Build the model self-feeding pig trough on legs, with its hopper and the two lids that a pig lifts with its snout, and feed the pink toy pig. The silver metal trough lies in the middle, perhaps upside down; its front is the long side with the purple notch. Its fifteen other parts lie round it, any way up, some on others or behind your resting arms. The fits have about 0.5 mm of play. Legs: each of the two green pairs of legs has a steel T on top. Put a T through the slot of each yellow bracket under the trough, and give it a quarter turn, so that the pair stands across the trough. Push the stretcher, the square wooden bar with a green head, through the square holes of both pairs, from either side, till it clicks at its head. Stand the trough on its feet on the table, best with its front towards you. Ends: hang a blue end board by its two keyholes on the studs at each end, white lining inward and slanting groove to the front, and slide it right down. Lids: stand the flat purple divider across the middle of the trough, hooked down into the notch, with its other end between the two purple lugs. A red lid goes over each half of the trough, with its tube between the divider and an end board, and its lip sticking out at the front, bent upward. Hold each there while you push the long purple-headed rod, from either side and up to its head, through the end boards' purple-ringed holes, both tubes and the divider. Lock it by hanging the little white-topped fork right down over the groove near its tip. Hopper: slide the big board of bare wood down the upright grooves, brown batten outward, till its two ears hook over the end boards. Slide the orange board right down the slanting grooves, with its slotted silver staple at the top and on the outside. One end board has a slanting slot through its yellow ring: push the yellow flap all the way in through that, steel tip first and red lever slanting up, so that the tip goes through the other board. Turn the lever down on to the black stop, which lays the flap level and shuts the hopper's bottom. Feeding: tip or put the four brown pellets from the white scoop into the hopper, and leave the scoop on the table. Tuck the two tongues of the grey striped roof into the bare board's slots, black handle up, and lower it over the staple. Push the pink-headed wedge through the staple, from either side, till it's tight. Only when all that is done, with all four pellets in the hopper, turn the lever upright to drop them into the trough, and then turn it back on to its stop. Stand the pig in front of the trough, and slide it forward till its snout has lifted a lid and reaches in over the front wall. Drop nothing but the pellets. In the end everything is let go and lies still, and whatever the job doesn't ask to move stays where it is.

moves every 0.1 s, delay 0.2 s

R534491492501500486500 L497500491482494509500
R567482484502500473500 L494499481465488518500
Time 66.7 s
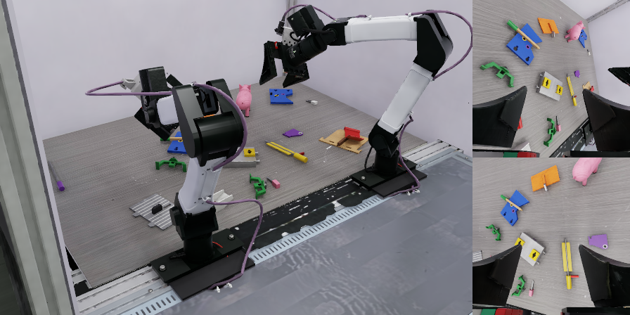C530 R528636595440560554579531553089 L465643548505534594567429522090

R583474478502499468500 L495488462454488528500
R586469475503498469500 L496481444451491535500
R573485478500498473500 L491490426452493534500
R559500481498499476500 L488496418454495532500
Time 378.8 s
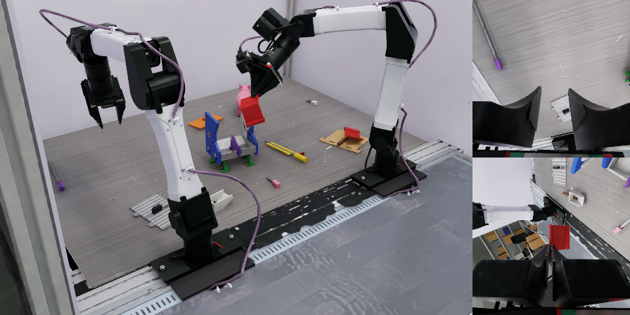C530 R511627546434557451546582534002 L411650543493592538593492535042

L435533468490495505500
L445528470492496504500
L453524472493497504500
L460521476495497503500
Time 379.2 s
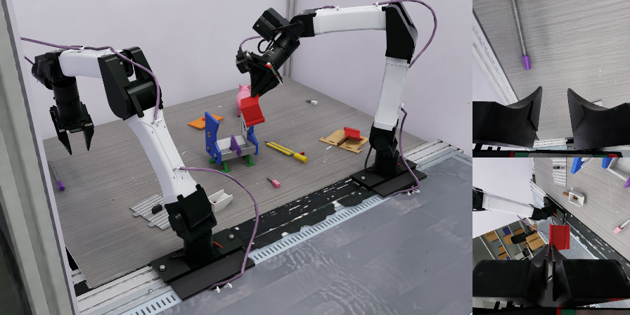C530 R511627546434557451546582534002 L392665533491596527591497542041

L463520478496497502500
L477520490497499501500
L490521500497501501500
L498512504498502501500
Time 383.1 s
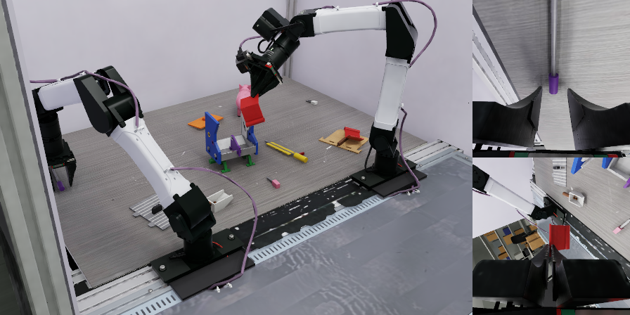C530 R511627546434557451546582534002 L383685528493598518589498546041

L497499502
L498499501
hold
hold
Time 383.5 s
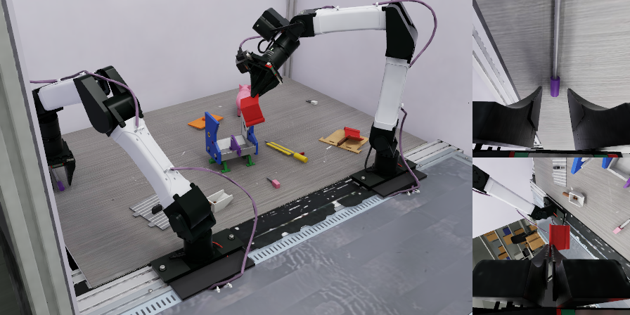C530 R511627546434557451546582534002 L382686529491598519588499548041

hold
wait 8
L500499499500501500460
L500499500500501500460
L500499500500500500473
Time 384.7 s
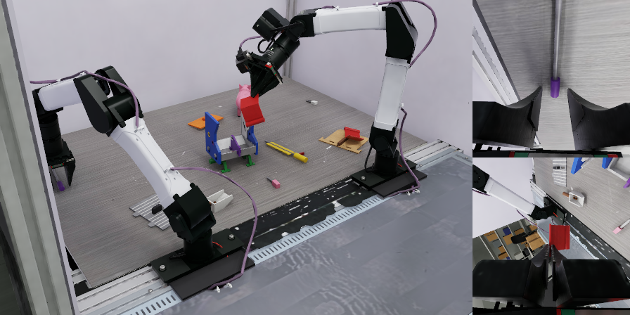C530 R511627546434557451546582534002 L382686529491598519588499548027

L500499500500500500487
L500499500500500500487
L500499500500500500487
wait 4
R502496516500505501498 L503478500
R504493533501510502498 L506457500501501499490
R505493539501512502498 L503446500502502500490
R505495539501512501498 L499442503504503502490
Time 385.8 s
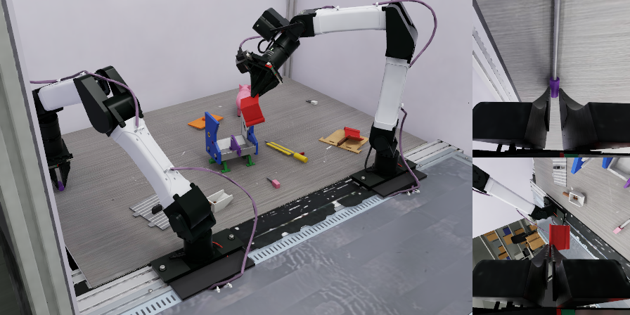C530 R511627548433557452546582533002 L383684528493598518588498548013

R504497521501507501498 L518452512504521505490
R502499509500503500498 L540462520503538506490
R502499502 L560470526502552506490
R501499502 L569473535503559506490
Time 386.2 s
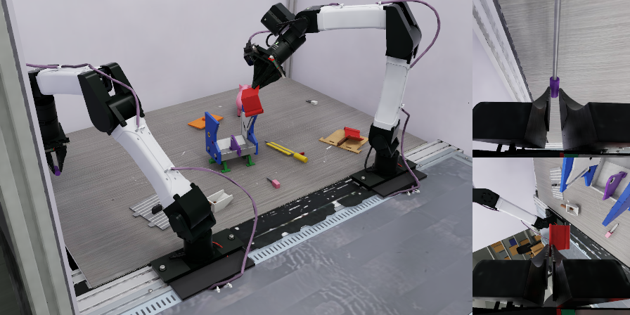C530 R513626558428556459548583528002 L384672529491598520592500539013

R501499502 L568483536504561506490
R501499501 L564493531504560505490
R501499501 L562506524503559504490
R501499501 L561514521502558502490
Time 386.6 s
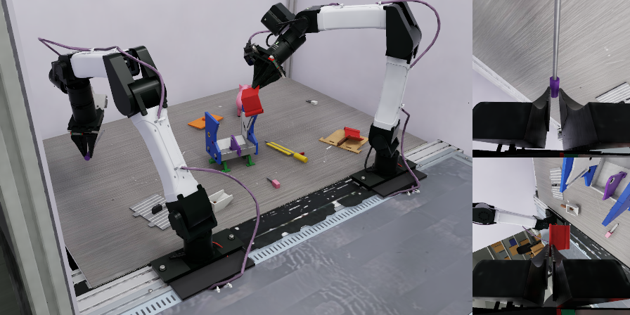C530 R513626558428556459548583528002 L408666538501598521598503482013

L558520518502554501490
L554521516503549500490
L544521514504539499490
L536520512504530499490
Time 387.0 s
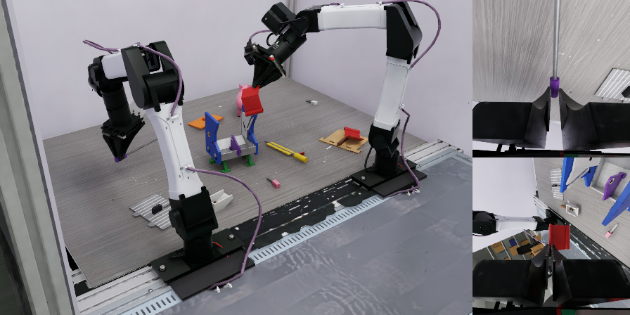C530 R513625558428556460548583528002 L427672541512598515576501435013

L521526511503519499490
L510534507502511500490
L504529505501506499490
L503525503500504498490
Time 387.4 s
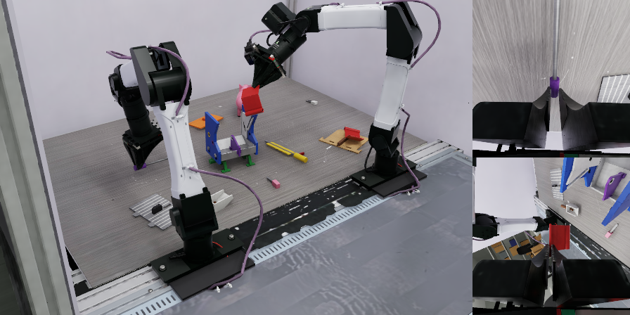C530 R513625558428556460548583528002 L436679543515598511559500419013

L503520502499503498490
L503518500499502498490
L504515499498501497490
L504514499498501497490
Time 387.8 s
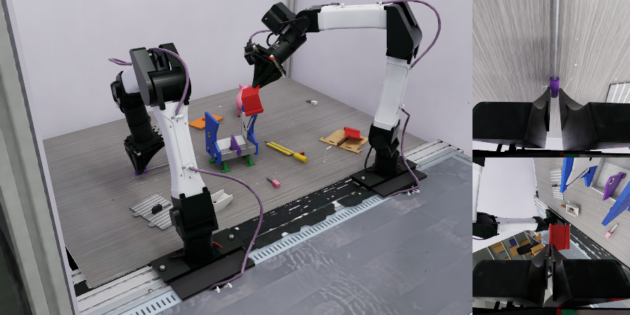C530 R513625558428556460548583528002 L435683544515598512558502418013

L504512499498501497490
L504511499499501498490
L504510499499501498490
L504510499498501497490
